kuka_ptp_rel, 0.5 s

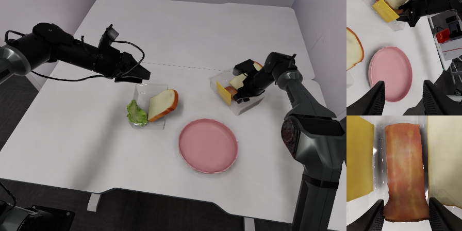R joints 4 140 -120 9 63 -40, 532 -249 52, 19 16 -97, 63 -78 -1, 46. L joints -4 99 -80 -60 66 29, 377 92 273, 20 -81 -55, -32 -59 74, 39. Camera 6 -50 674, 54 8 -84, 15 -99 0

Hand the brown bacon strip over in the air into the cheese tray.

R: PTP_REL {A1 0.15, A2 -0.14, A3 0.12, A4 -0.29, A5 -0.13, A6 0.48}
R: GRIP(61.4)
L: GRIP(40.1)
